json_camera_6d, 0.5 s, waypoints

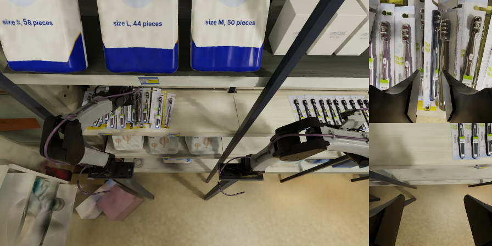R 555 51 738, 1 -46 89, 100 3 0, 87. L -296 -118 947, -11 -28 95, 99 -11 8, 32. Camera 898, 2 -46 -89
{"right": {"position": [0.555, 0.051, 0.738], "rotation": [0.023, -0.888, -0.458, 1.000, 0.027, 0.000], "gripper": 0.087}, "left": {"position": [-0.296, -0.118, 0.947], "rotation": [-0.085, -0.954, -0.287, 0.990, -0.113, 0.083], "gripper": 0.032}}

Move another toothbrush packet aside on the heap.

{"right": {"position": [0.555, 0.051, 0.738], "rotation": [0.023, -0.888, -0.459, 1.000, 0.027, 0.000], "gripper": 0.087}, "left": {"position": [-0.342, -0.111, 0.937], "rotation": [-0.091, -0.951, -0.296, 0.988, -0.123, 0.091], "gripper": 0.025}}
